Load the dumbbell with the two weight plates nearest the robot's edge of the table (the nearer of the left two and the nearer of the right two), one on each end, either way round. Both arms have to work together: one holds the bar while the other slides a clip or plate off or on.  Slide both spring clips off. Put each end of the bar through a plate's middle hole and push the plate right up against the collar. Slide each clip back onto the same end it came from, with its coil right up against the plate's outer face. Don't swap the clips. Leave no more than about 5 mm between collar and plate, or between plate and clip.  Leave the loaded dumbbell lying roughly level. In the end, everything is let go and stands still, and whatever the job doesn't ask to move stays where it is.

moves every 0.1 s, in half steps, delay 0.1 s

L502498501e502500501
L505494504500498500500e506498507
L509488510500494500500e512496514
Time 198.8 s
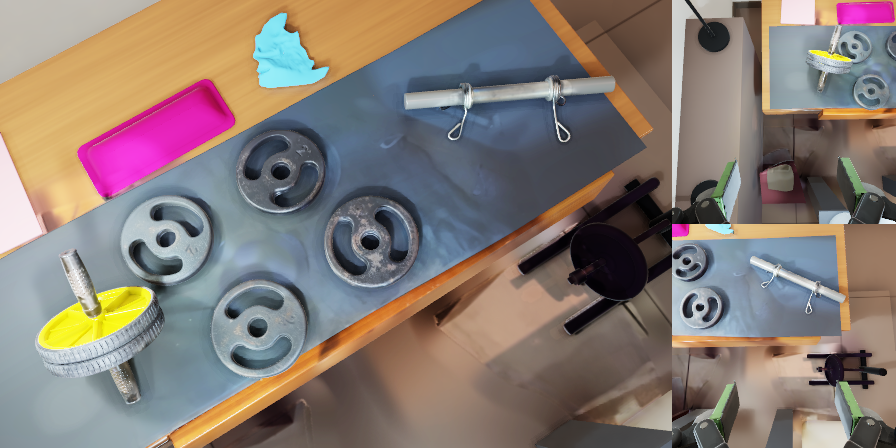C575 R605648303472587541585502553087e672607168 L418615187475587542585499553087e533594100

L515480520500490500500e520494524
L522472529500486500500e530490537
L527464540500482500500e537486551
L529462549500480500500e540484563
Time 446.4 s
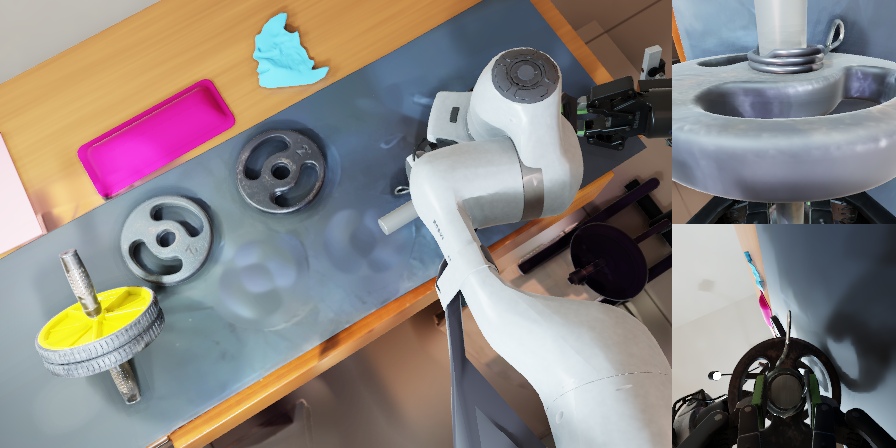C575 R587732353404528508523590464038e670616282 L554735331507600504449500586028e546642211

R502490496 L496500500
R502492496 L496500500
R502492496 L496500500
R502492496 L495500502
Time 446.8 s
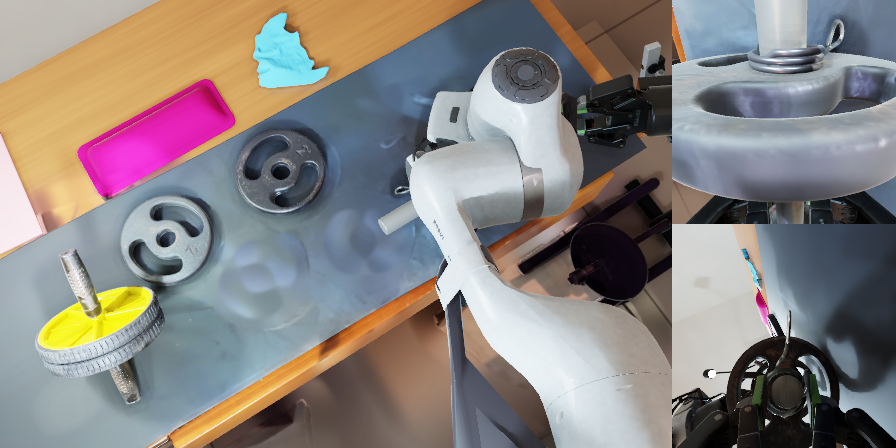C575 R587731353405529506525590466038e669616282 L554735331507600504449500586028e546642211

R502494496 L496500500
R502494496 L495502502
R501496498 L495502502
R501496498 L495502502
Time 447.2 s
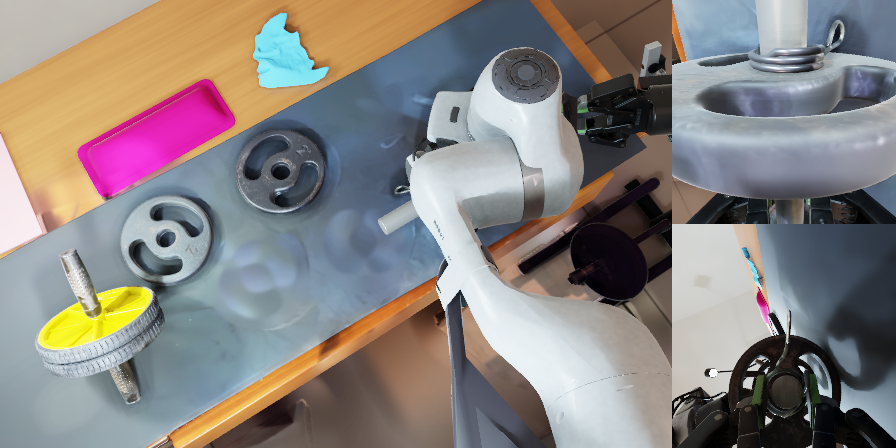C575 R587731352404529506525590465038e669615281 L554735331507600504449500586028e546642211

L495502502
R495500496498504506490 L495502502
R489504495496508509490 L495502502
R483506493498512506490 L495502502
R480510491500516500490 L495502502
R472510488503508499490 L495502502
R470510485505500493490 L495502502
R466510483503492497490 L495502502
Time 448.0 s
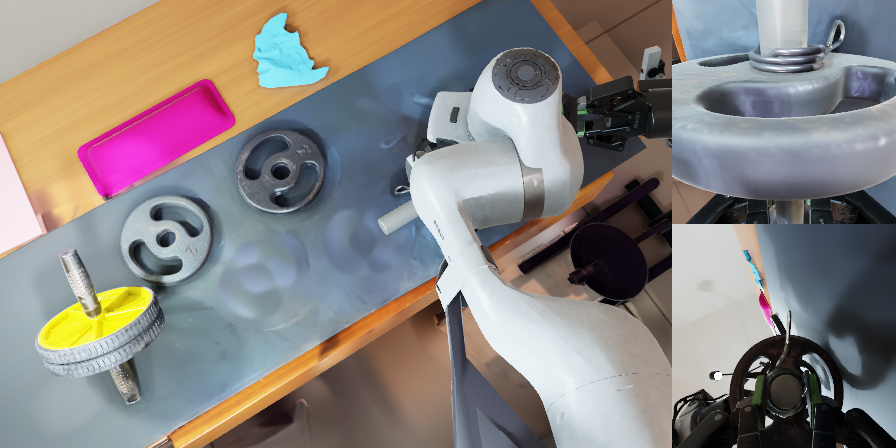C575 R586731352404528508523590463038e669615281 L554735331507600504449500586028e546642211

R464510482503488499490 L495502502
R460510481500492504490 L495502502
R459510480497498507490 L495502502
R459510480496500509490 L495502502
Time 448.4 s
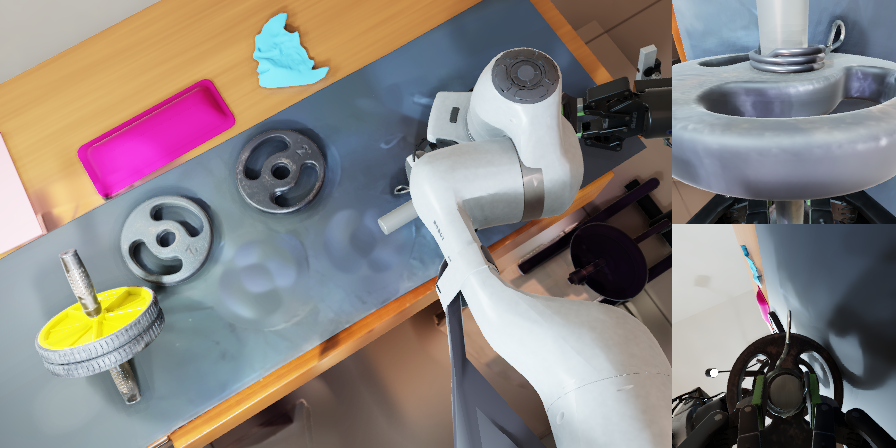C575 R585731351404528506525590464038e668615282 L554735331507600504448500586028e546642211

R455510478497506507490 L495502502
R451510477497512507490 L495502502
R452510480498514506490 L495502502
R452510480502510501490 L497502503
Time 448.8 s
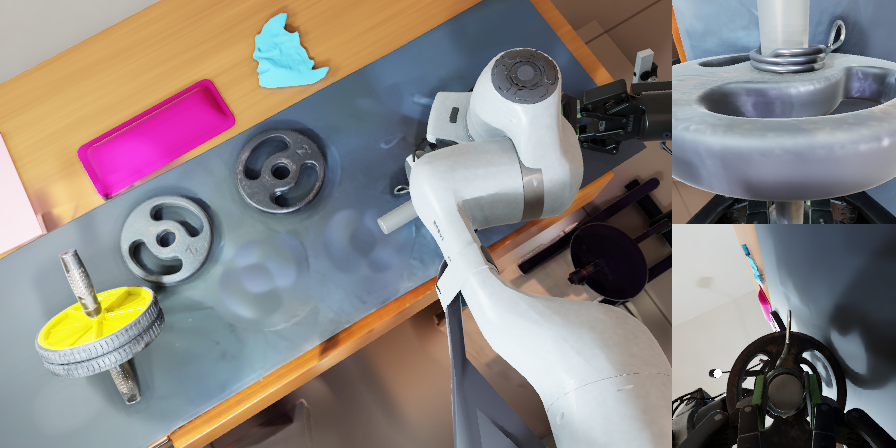C575 R583731350404527507522590462038e668615282 L554735331507600504448500586028e546642211

R458510482506506496490
R465510485507504494490
R469510487506504496490
R473510486506504496490
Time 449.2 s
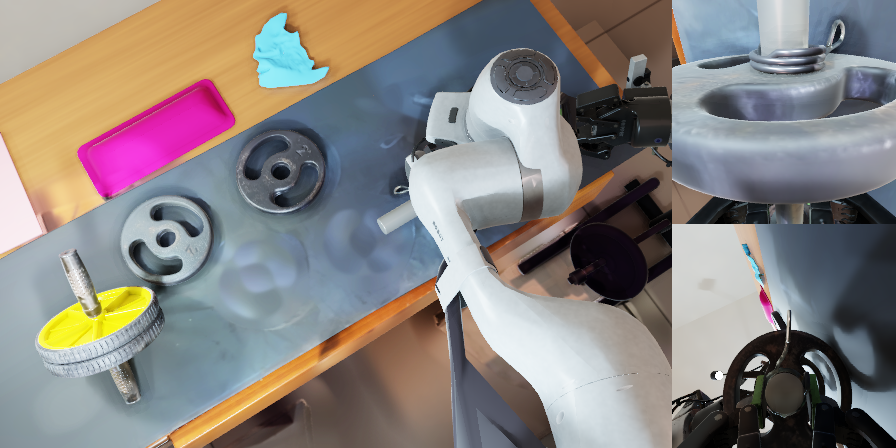C575 R580731349404527508522590462038e668615282 L554735331507600505448500585028e546642211

R473508486505504498490
R473508486503504497490
R473510486503504497490
R475508487
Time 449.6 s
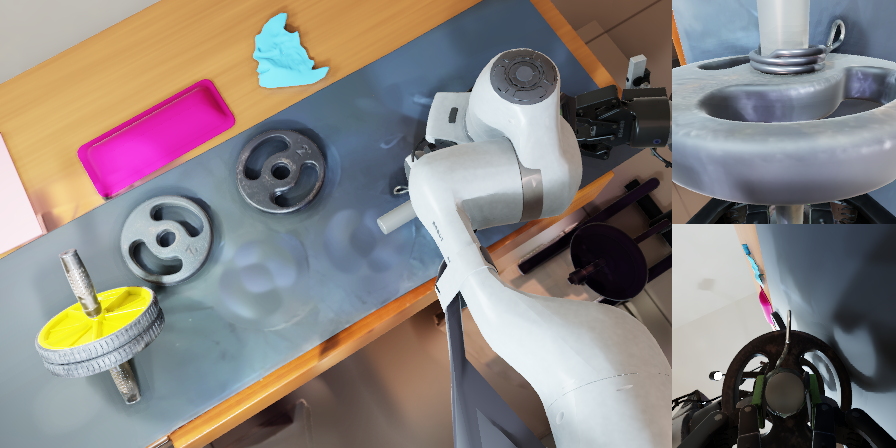C575 R580731348404527508522590462038e667615282 L554735331507600505448500585028e546642211

R482508492
R488508497
R498506504
R506506507
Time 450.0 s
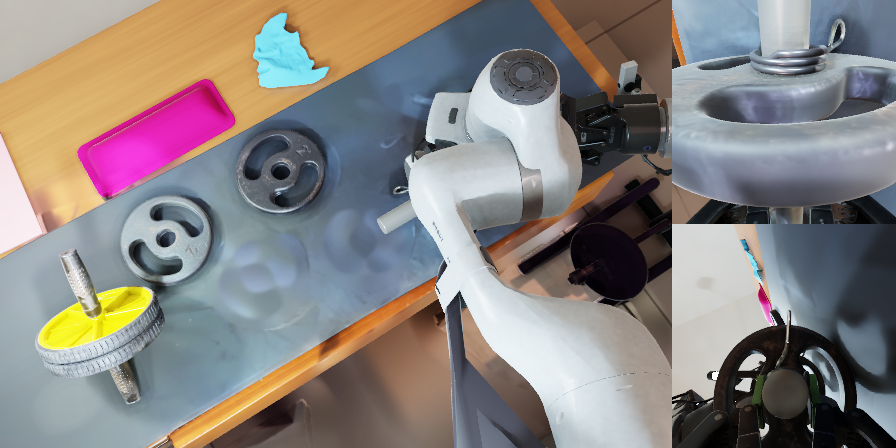C575 R576732346404527508522590463038e667615282 L554735331507600505448500585028e546642211

R507506509
R507506509
R507506509
R507506509
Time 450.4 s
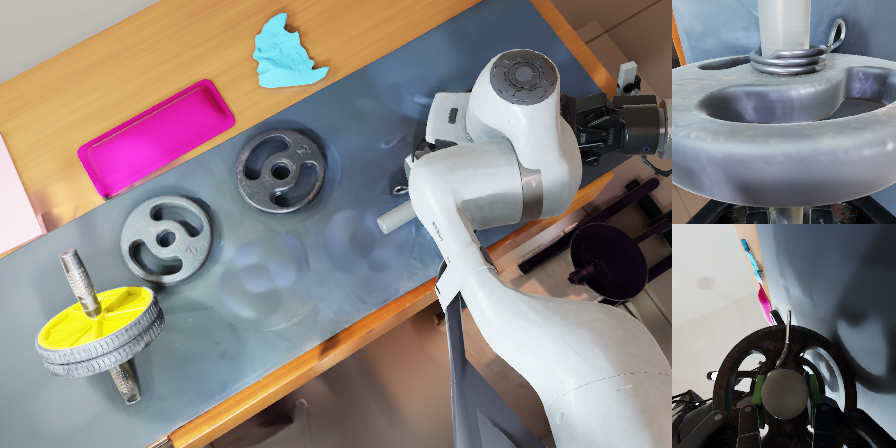C575 R576732346404527509522590463038e667615282 L554735331507600505448500585028e546642211

R507506509
R507506509
R507506509
R502504505499506502490 L499500502
R497504503498510504490 L501498503
R492504499500510500490 L503498503
R487504494502508494490 L506498502
R482504490503496493490 L506498502501502498490
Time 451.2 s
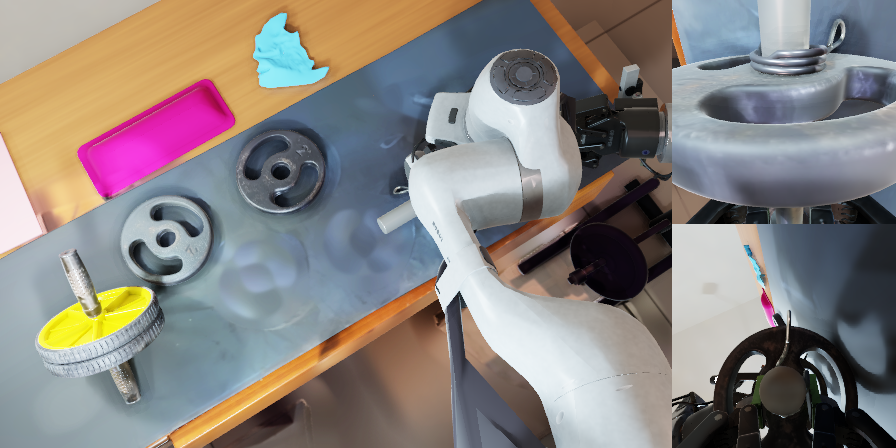C575 R576732346404527513520590462038e667614281 L554735331507600505448500585028e546642211

R478504486504486491490 L507498503
R473504482501478498490 L509498504
R468504478497472503490 L511496505
R465504474492478509490 L511496505
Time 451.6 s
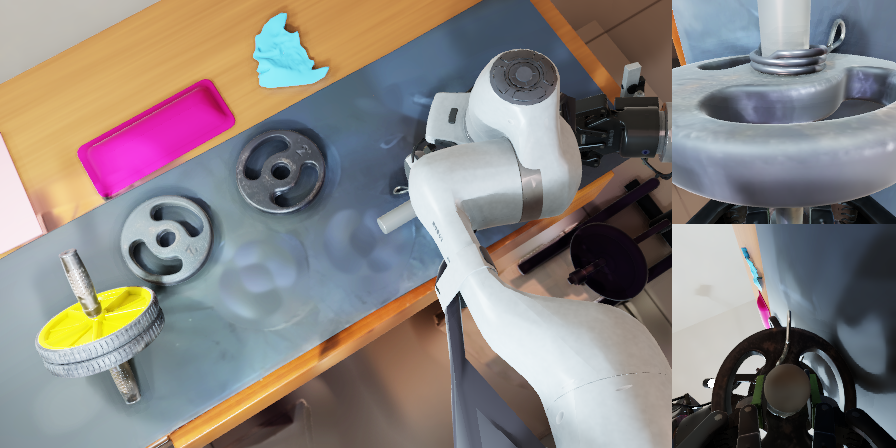C575 R576732346405530512524590465038e665612281 L554735331507600505448500585028e546642211

R460504472489484515490 L513496506
R455502468490496518490 L515496506
R451502466491502516490 L517496507
R451504466493500510490 L517496507
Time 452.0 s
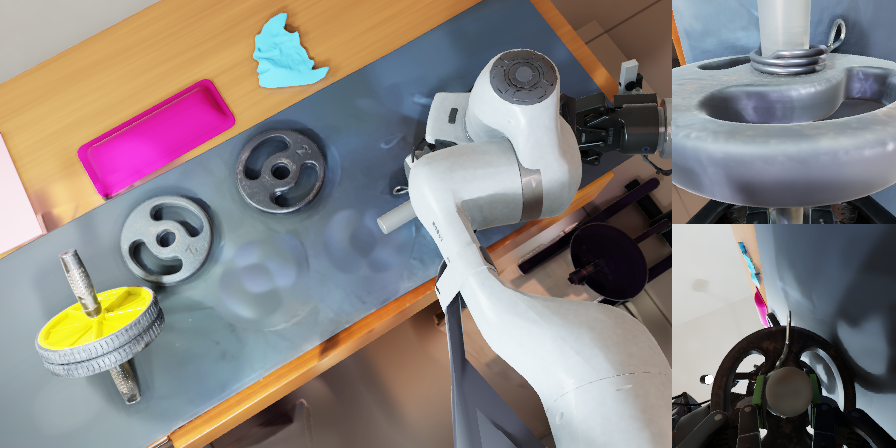C575 R575732346405530510524590464038e665613281 L554735331507600505448500585028e546642211

R461504470498496504490 L517496507
R466504472498490504490 L517496505
R466502472498486504490 L517496505
R466502472498486504490 L517496505
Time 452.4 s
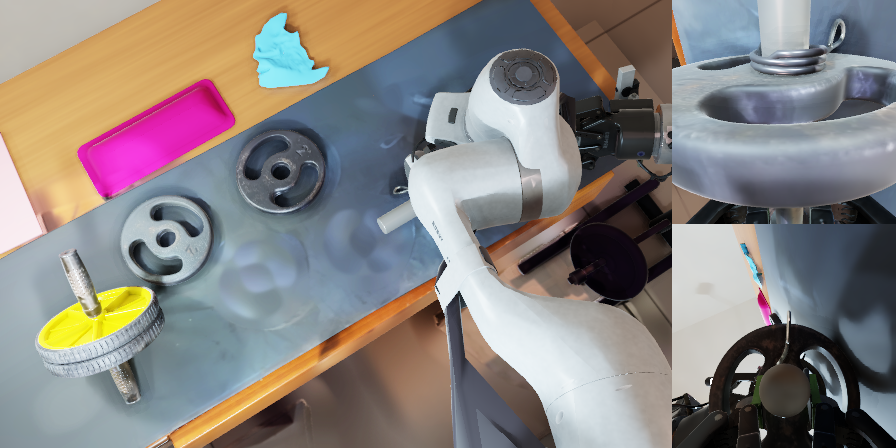C575 R574732345405529512523590463038e665613281 L554735331507600505448500585028e546642211

R466504472498486504490 L517496505
R466502472498486504490 L517496505
R466502472498486504490 L517496505
R466502472498486504490 L517496505
R466502472498486506490 L517496505
R466502472498486506490 L517496505
R466502472498486506490 L517496505
R477502483498490504490 L517496505
R488502493499492502490 L517496505
R488502493499492502524 L517496505
R488502493499492502524 L515496504
R499498491499494502523 L515496504
R513494490499494502518 L515496504
